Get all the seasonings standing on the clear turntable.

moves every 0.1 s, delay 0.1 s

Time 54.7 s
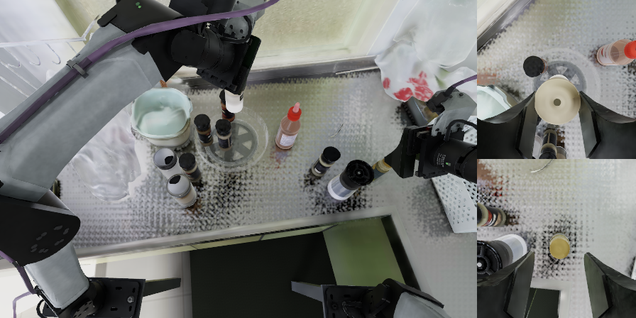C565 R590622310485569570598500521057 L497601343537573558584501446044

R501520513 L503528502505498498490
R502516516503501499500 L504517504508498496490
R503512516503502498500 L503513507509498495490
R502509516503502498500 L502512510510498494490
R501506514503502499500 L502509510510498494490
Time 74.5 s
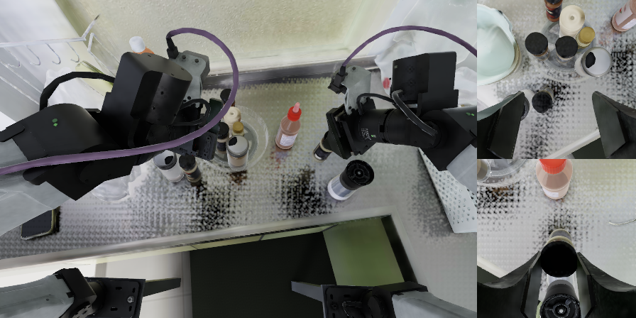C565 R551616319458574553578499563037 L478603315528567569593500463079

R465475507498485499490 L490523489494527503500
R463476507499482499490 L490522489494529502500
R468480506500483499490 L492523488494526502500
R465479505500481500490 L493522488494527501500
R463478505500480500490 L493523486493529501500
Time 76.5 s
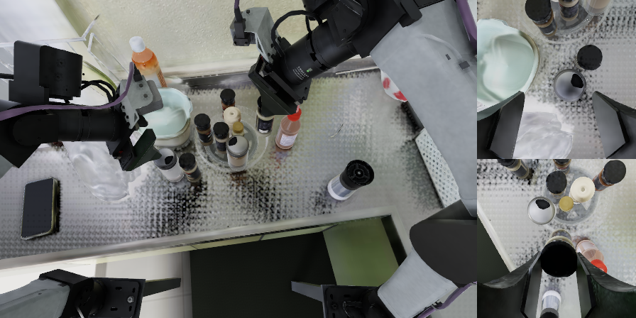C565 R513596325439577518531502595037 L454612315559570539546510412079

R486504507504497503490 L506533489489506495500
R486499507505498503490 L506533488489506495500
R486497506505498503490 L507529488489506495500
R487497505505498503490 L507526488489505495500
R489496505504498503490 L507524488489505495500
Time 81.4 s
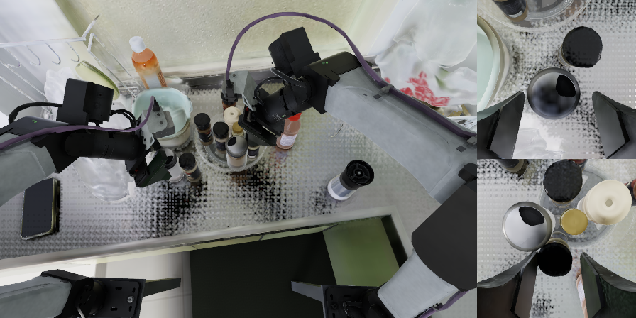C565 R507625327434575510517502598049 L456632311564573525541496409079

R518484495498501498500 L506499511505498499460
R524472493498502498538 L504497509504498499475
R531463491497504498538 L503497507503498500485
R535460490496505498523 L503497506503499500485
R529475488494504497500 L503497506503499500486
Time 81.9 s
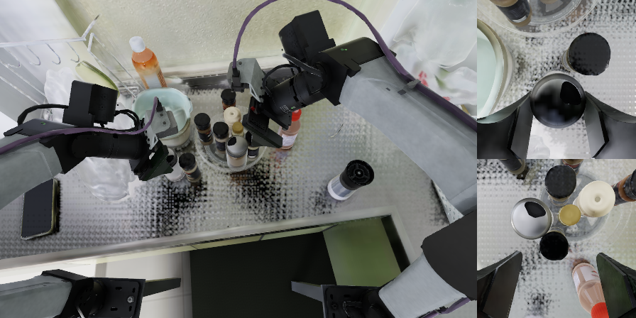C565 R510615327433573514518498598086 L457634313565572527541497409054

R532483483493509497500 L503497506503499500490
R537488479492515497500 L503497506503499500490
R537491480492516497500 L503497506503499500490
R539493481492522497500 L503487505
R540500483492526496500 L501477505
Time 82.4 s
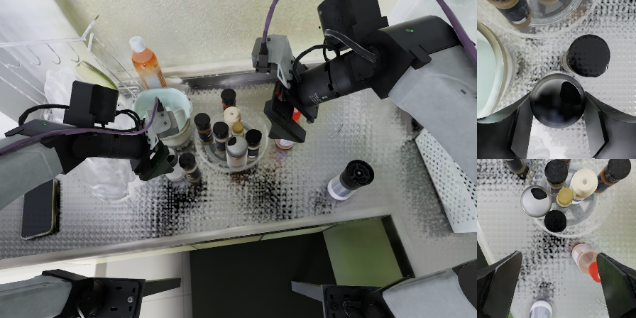C565 R519602323432570522527496596086 L457634313565571527540498409054

R540508484491528496500 L500462505
R538507490494528497500 L500448505
R534506496495527497500 L500443504503499500490
R533507497496526497500 L499442499
R533508498496526497500 L498442494
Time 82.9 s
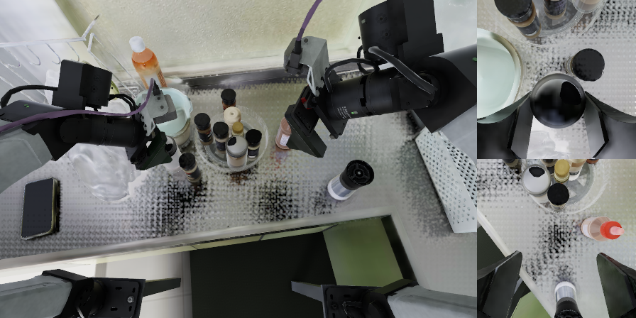C565 R529599315439571535549499587086 L458623316565571528541499409054

R533509496496526498500 L497441492
R534508496497526498500 L497440491
R534509496497526498500 L497441490
R534509496497526498500 L497444490
R534510496497527498500 L504454501498498501490
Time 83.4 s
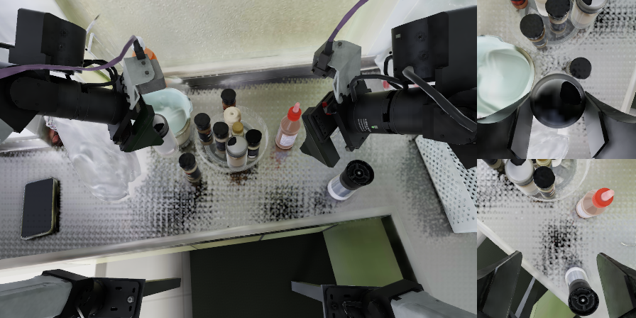C565 R537598311448570549568500573086 L458603317565570530541501409054

R535511496497527498500 L511466512497497501490
R534511496498526498500 L515477519496496501490
R535512496498527498500 L517483524497494501490
R535512496498527498500 L517482528499492501490
R535512496498527498500 L518481530500491501490
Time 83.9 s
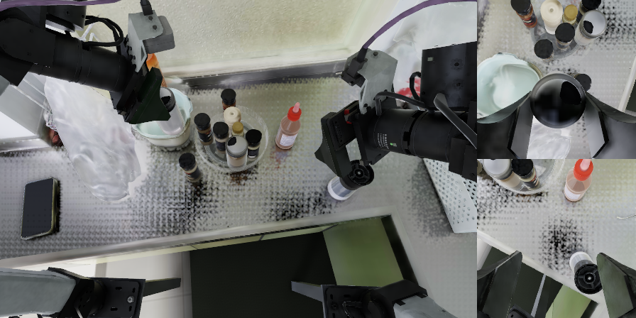C565 R545598306459569560583500556086 L465593325564571530543499410054

R535513496498527498500 L519482533501490500490
R536514495498527499500 L519485535501490500490
R536515495498527499500 L518486535501490500490
R540520494498527499500 L519489536501491500490
R541524494498526498500 L518492533501491501490
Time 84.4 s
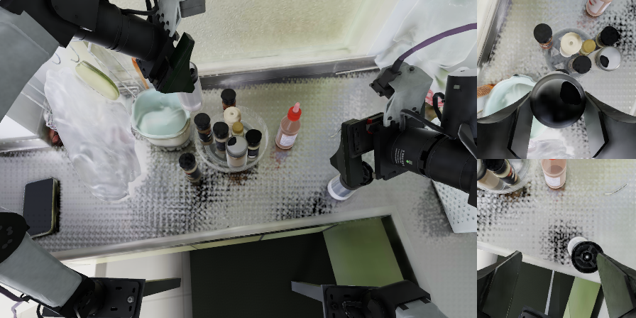C565 R554599301473568568593502536086 L475591339562571534550498413054

R541526494498524498500 L515495529501492501490
R534521497498520498500 L509495520501493501490
R525522502498515498500 L503499512501495501490
R519523505499512498500 L498501506501496501490
R516525506498510498500 L498502504502497500490
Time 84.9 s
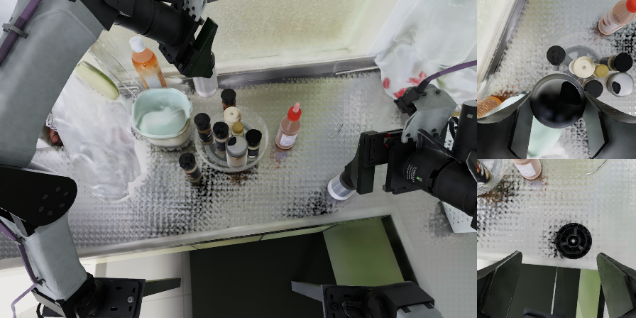C565 R562605298484568572598502519086 L481593349559571537555498417054

R515522506499510498500 L499504504502497500490
R514517507500509498500 L499499506504498500490
R514516506499509498500 L500487508508498498490
R515515506499509497500 L502483509509498498490
R515516505499509497500 L501485507509498498490
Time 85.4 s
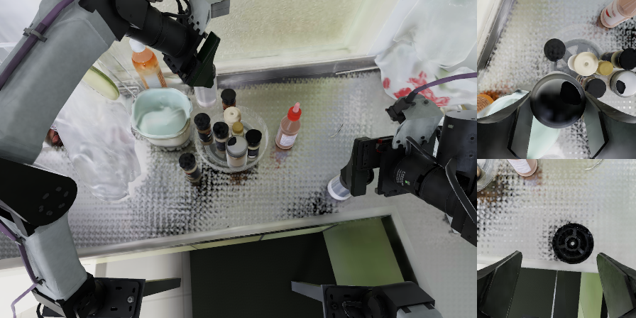C565 R563611299485568572598502518086 L481601349557575534556494417054

R515518505498509497500 L501482506509498498490
R514515504498509498500 L500480506509499498490
R514511503498508498500 L499473505509499497490
R514509503498508498500 L499470505510499497490
R514510502498508498500 L499471504509499497490
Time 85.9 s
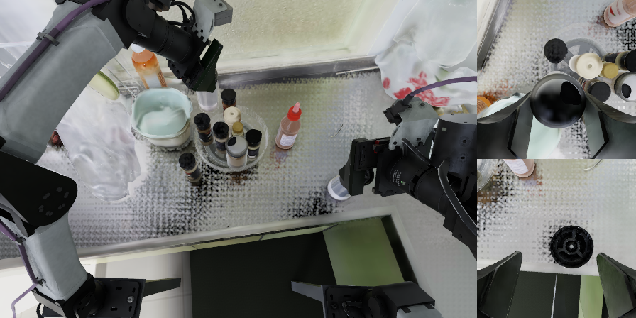C565 R563613299486568572599502517086 L482605349557575533556494418054

R513510501498508498500 L499471504509499497490
R512510501498508498500 L498471504509499497490
R512510501497507498500 L498471503509499497490
R512510501497507498500 L498471503509499497490
R512510501497507498500 L498471503509499497490
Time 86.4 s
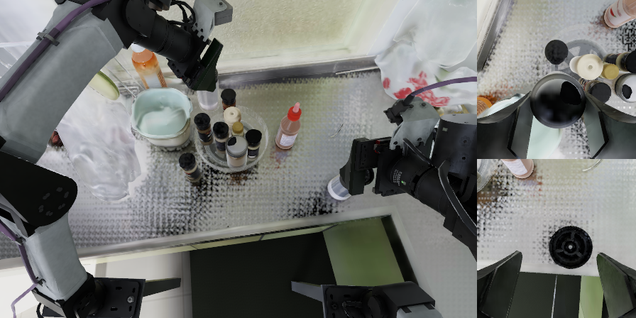C565 R564613300486567572599502517086 L482605350557575534556494418054

R512510501497507498500 L498471503509499497490
R512510501497507498500 L498471503509499497490
R512510501497507498500 L498471502509499497490
R511509501497507498500 L498471502508499497490
R508508501498505498500 L498470502508499497490
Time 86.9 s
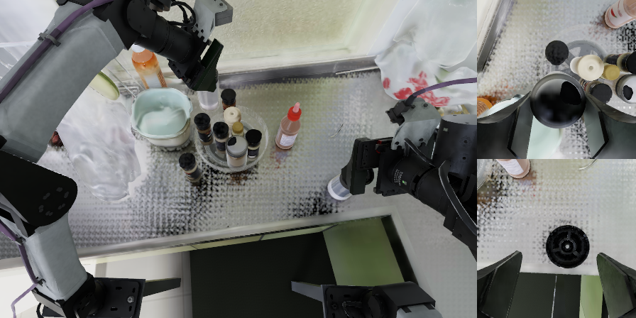C565 R565614300489568572599502514086 L482605350557575534556495418054

R505505501499503498500 L498469502509499497490
R503504501 L498469502509499497490
R502502501 L497469502509499497490
R502502500 L498469502509499497490
R501503500 L498469502509499497490
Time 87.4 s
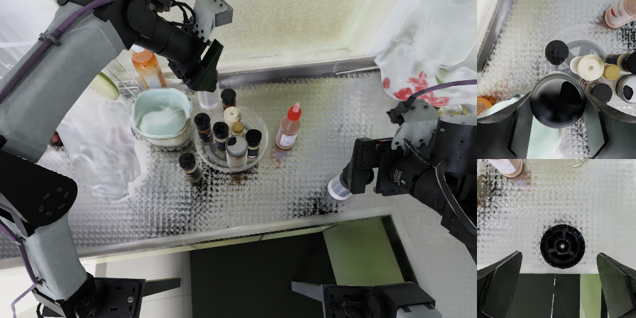C565 R566615300491569572599500511086 L482606350557575534556494418054

R501503500 L498469502509499497490
R501502500 L498469502509499497490
R501502500 L498469502509499497490
R501502500 L498471502508499498490
R501502500 L498478502506499498490
L498488503504499499490
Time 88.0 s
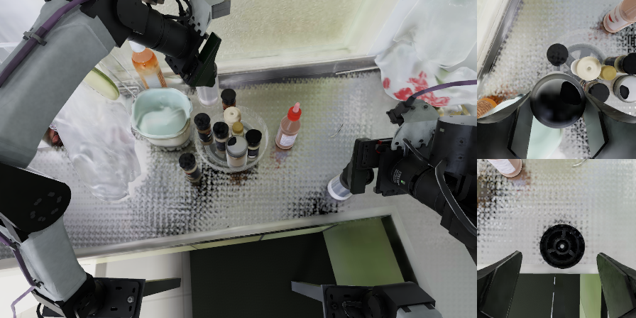C565 R566615300492569572599500511086 L482600350558572537556497417054

R501502500 L499494504
L500495504
L500496503
L499496503
L499496503
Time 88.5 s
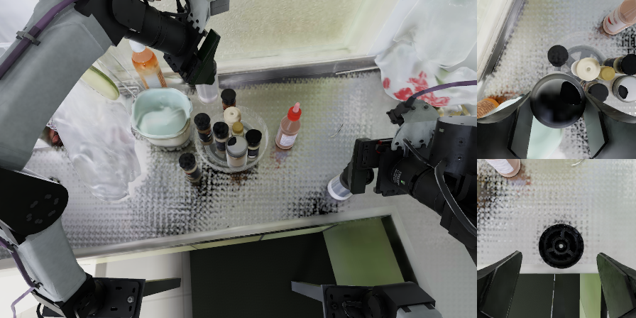C565 R567615300493569572599500510086 L482599350559571538556498417054

L499496503
L499496503
R500509503 L498505503501495500490
R501518506 L498515502502492500490
R501527509 L498528502502485501490
R500528513500501500500 L501534504503480501490
R500518514 L506534508505484499490
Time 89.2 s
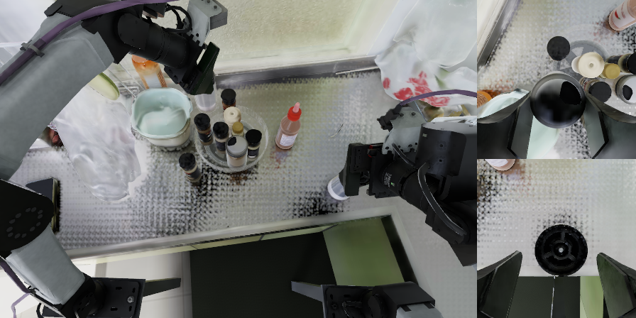C565 R567623300493571570599500510086 L480606347554573541563498422054

R500510514504500501500 L508534511506489498490
R500504513505500501500 L507533512506493498490
R500501509504500501460 L505528514506495498490
R500499506502500500460 L504523514507496498490
R500498504502500500474 L502518515506497498490
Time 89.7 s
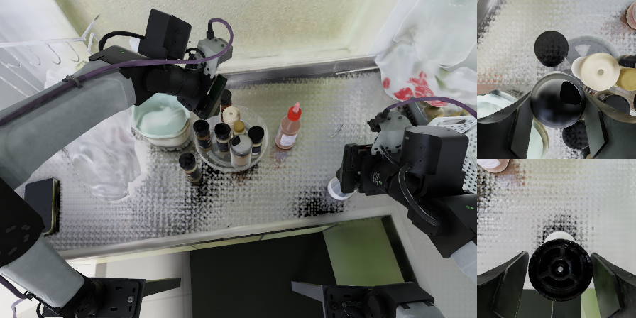C565 R567629304493570571600500510066 L482623346549574546570498429054

R500498503501500501486 L501517515505498499490
R500498503501500501485 L500510513504498499514
R500498503501500500485 L501509511503499500511
R500487503 L500509507502499501508
R500475503 L498512503
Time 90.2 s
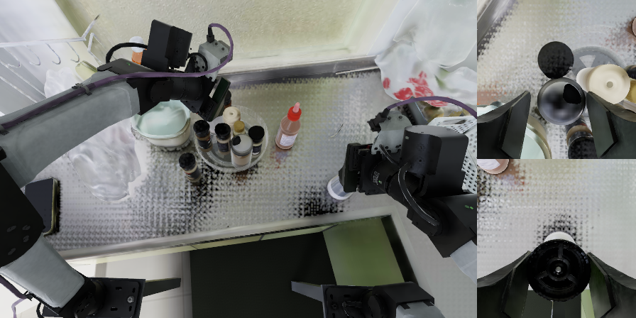C565 R567629304493570571600500509060 L484625349551569551570500429064

R496461503 L495509499497499503500
R493448505 L493506496497499503500
R491442507504500501490 L492502495497499503500
R472445508503498501490 L487488489497499503500
R456451508 L482477484496499503500
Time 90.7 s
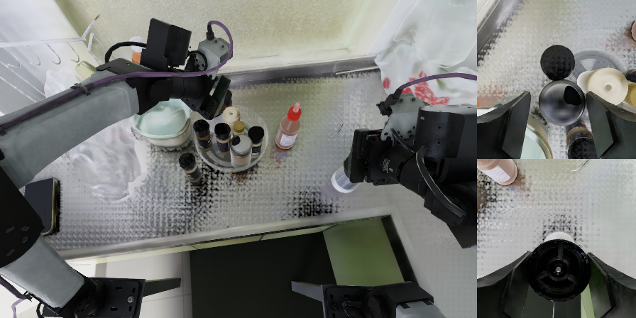C565 R565616306494570571600500509060 L484623350552567552570501429064

R450460509500498501490 L479473481496499504500
R457465510 L478475481495498504500
R466469510502503501490 L479480481494498504500
R479474507502503500490 L482493484493499505500
R478472510503502501490 L483501479492496505505
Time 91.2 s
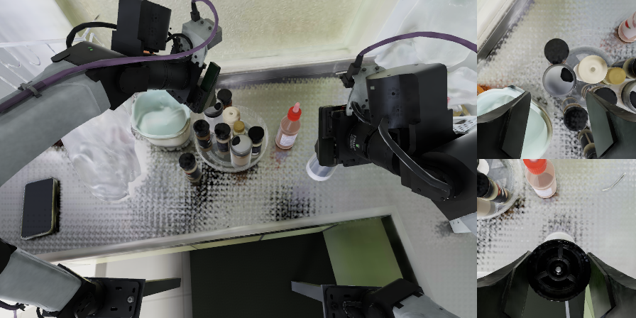C565 R546606310489572569599500515060 L480609344552565555571502430064

R475470514503502501490 L483505472492494505505
R467466518504500501490 L482506465492492505500
R474471514504500501490 L483511470491493506500
R477471516504500501490 L485517470490491506500
R478470518503500500490 L486524468489489507500
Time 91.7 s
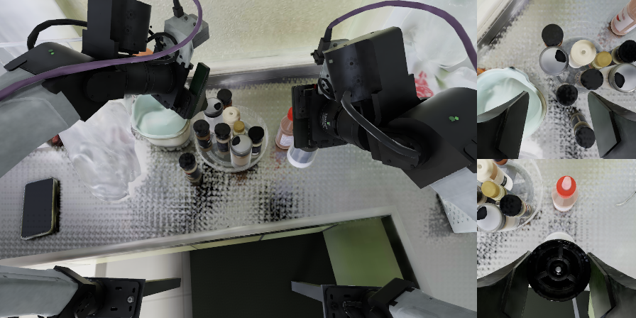C565 R535601315489572569599500516060 L476602336550565557574501433068

R472467525503499500490 L484527461488487507500
R478472518504499501490 L486522470489489507500
R481473518503499501490 L485520471490488506500
R482473520 L483523470490487506500
R476468529503499500490 L482527462489486507500
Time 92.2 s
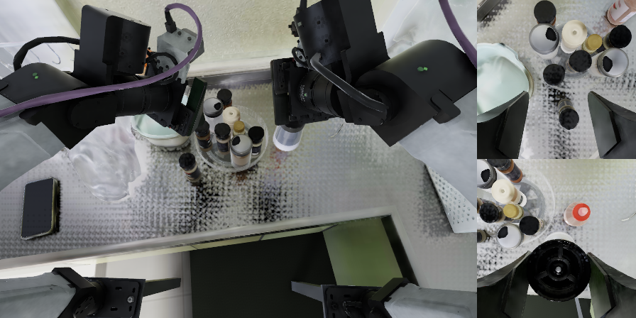C565 R526595324488572569598500517060 L474603325544568559581499441068

R481473522503499501490 L484523471490488507500
R483478519 L485526474491489507500
R484481518501498499490 L484531476492489508500
R481481522 L484536473491490508500
R482483520 L486531477493491507500
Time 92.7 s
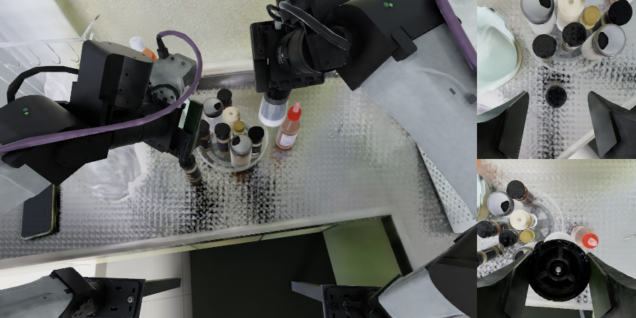C565 R518589336487570570598501518060 L472607314538571559586497449068

R489493510 L488528487494492506500
R494499502 L490528494495494506500
R497503498 L492527500496495506500
R496504499 L494524502497496506500
R494500502503498501490 L495521503498497505500
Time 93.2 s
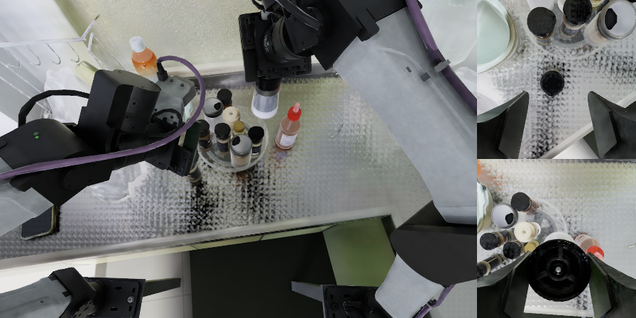C565 R515592341488573568598499518060 L470613309534574558588496454068

R492493504506498503490 L496521503498497505500
R491489506507498503490 L496523502497498505500
R492488505507498503490 L495523502497498505500
R492483504507498504490 L496522502497498505500
R493483503507498503490 L495520501497498506500
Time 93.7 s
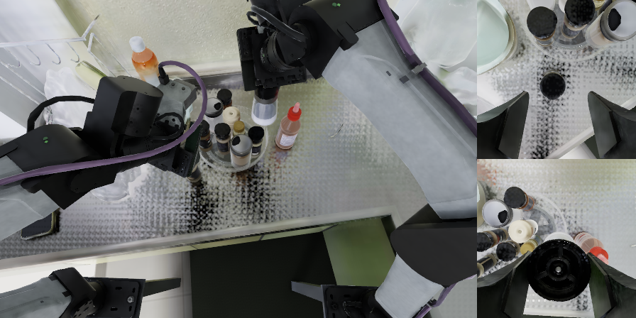C565 R514597342489574566598498518060 L470615310534573559589496454068

R494481502507498503490 L495518501496498506500
R494480501507498503490 L495517501496498506500
R495480501506498503490 L495518501496498506500
R495479500506498503490 L495518501496498506500
R495478500507498503490 L495518501496498506500
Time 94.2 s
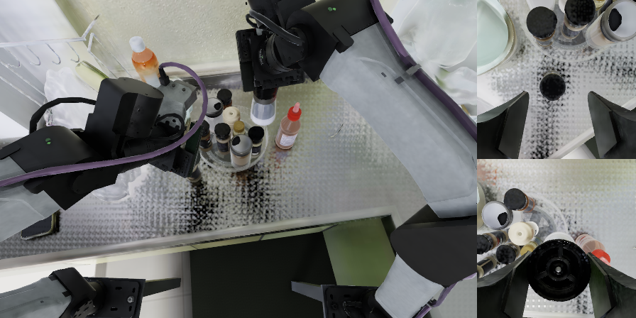C565 R514598342489574566598499518060 L470616310534573559589496454068

R495478500507498503490 L495518501496498506500
R495478500506498503490 L495518501496498506500
R496477500506498503490 L495517500496498506500
R496477500507498503490 L496513499497498504500
R495477500507498503490 L496508498498499503500
R495477500507498503490 L497505498
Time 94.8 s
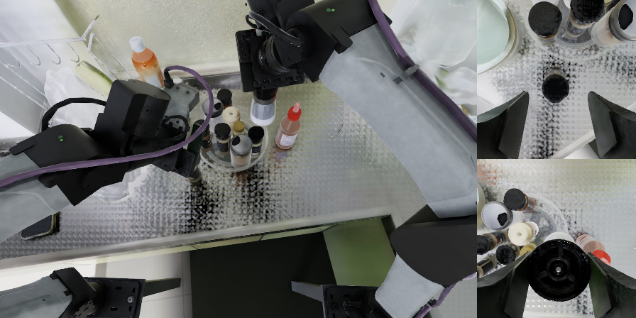C565 R514599342489574566598499518060 L470619311530575558589498455068

R496476500506498503490 L498505498
R496476499506498503490 L498505498
R496476499506498503490 L498505498
R496476499506498503490 L498505498
R496476499506498503490 L498505498
R496476499506498503490 L498505498
R496477500506498503490 L498504497
R497477500506498503490 L498503497
R498480500506498503490 L499502498
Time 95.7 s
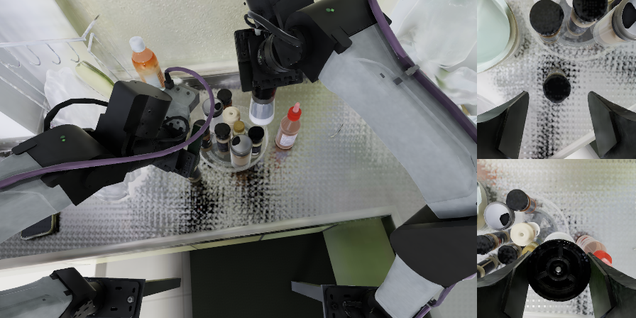C565 R513598342488573567598499518060 L469619311529576558590499456068

R499482500505499502490 L498502498
R499485501504499502490 L498502498
R499487500504499501490 L498502498
R499487501504499501490 L498502498
R499488501504499501490 L499502498
R500488501504499501490 L499502498
R500488501503499501490 L498502498
R500488501504499501490 L498502498
R497489508503500502490 L499501498
R494491516503502502490 L499501498
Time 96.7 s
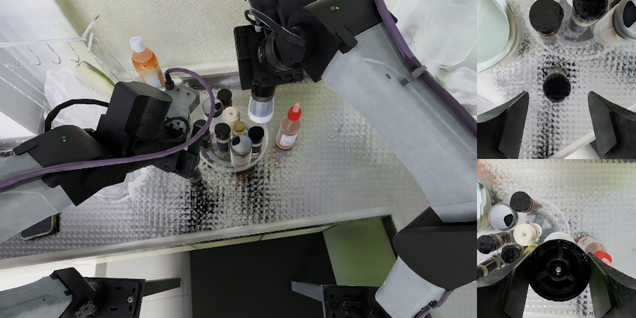C565 R513596342487572568598500519060 L469620311529576558590499456068

R494507514503503502490 L499501498
R497535510499505500490 L499501498
R500559504495506498490 L499501498
R500555499497505499490 L499507500
R496540501503504502490 L499514501
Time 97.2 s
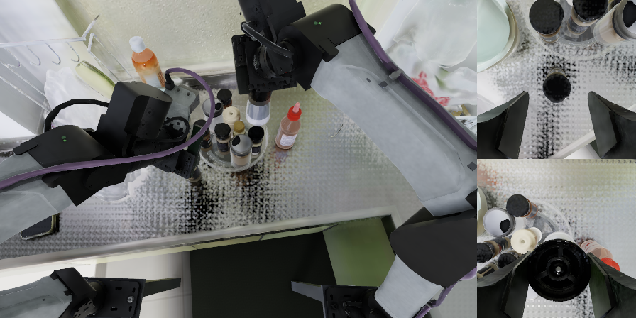C565 R512605344490573567599499516060 L469620311529576558590499456068

R494527501507503504490 L500517502
R495517503508502505490 L504520507
R496512505508502505490 L508520513503500498500
R498508508507503505490 L509517515504500497500
R500508508506503504490 L509513516504500497500
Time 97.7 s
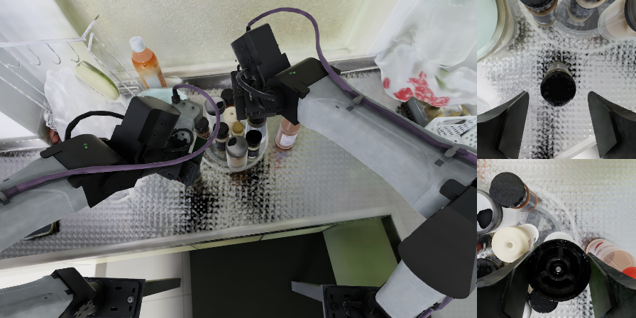C565 R511622342490574567599499516060 L468630309526580554590501456068

R501502506505503503514 L508503514505500496460
R502499505504503502510 L508497512505501496460
R502494504504502502508 L506494510505501496470
R504498500 L506494509504501497487
R506493492 L505494508504501497487
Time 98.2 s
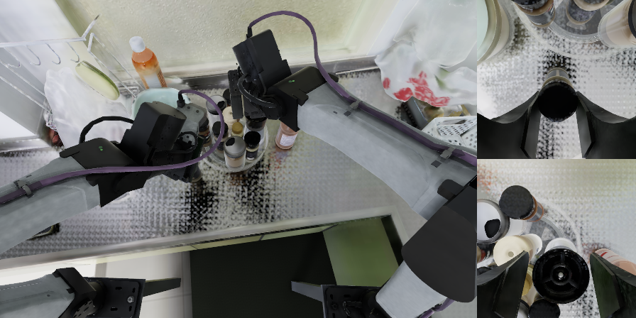C565 R510621345488569572599502515070 L469634311527579555590500456037

R508488485497502498500 L505495508503500497487
R511470475497502498500 L505483508503500497490
R512455465496501498500 L505471508503501497490
R522451466501495499490 L507447508504503497490
R532457469505489499490 L509425509504505497490
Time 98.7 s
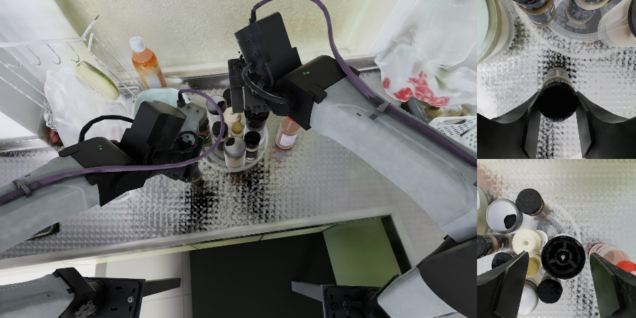C565 R510608340485565574599504516069 L469632311526580554590501456037

R539482478505486497494 L514422510504510496490
R537504489503485496500 L516432506503514497490
R531516501503484497500 L516448501500518499490
R519520503501486497500 L512467498498516501490
R516517503504484499500 L517469500498516501490
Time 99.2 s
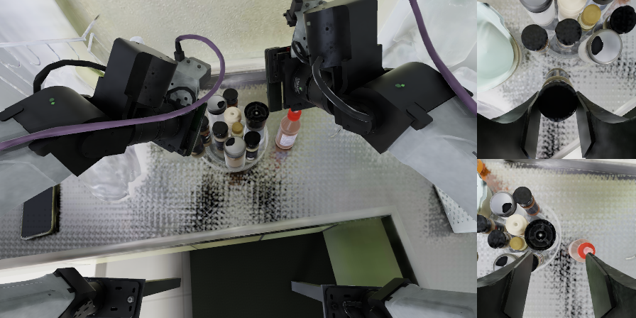C565 R524596334476556579596503527061 L475608316533576556585501448037

R517513504506484500500 L521466502499517500490
R521513504507484501500 L526460506500517498490
R518511505507485501500 L525462504501516497490
R508516505505487501500 L519476500500513497490
R501522503502489500500 L515488497500510498490
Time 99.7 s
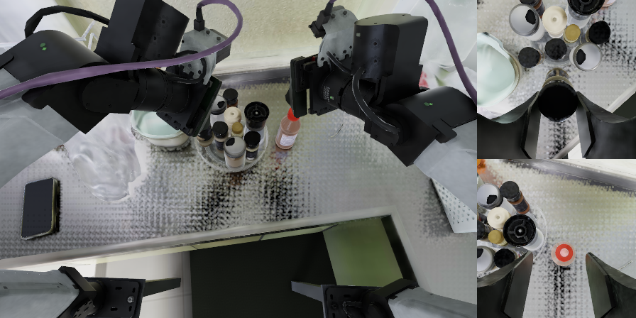C565 R533598336466549580592500539061 L481598319539577550578502437037

R498525502500492500500 L513495496499508498490
R500525502499494500500 L513494499500507497490
R502524503499496500500 L513491501502506496490
R503524503498496499500 L512488502503506495490
R503526502498497499500 L513487502503506495490
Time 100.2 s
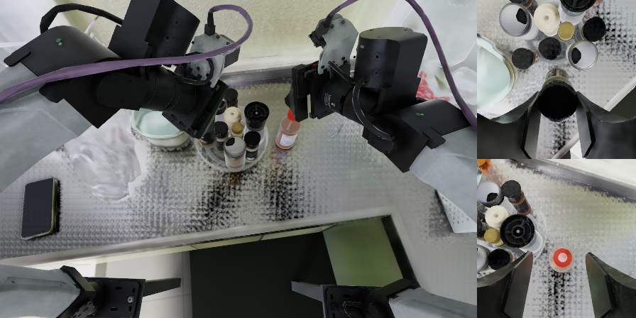C565 R533601337460546580589500545061 L483600319539580546575502434037

R503527502497497499500 L513488503503506495490
R504530501496497499500 L514489503503506494490
R503526501496497499500 L514488503503505494490
R503525500496497499500 L514487503503505494490
R502524500495497499500 L513487503504505494490
